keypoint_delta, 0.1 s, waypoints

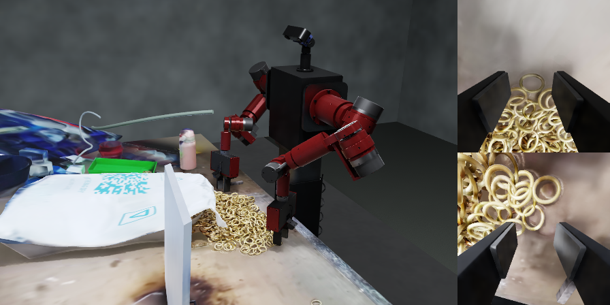R -23 811 1792, -5 99 -14, -58 8 81, 41. L 180 819 1387, 0 100 0, -51 0 -86, 45. Camera 847, 0 34 94, 100 0 0

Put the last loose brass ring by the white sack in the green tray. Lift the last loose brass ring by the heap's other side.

R507508461510507535516497529 L500499501502500503497500496
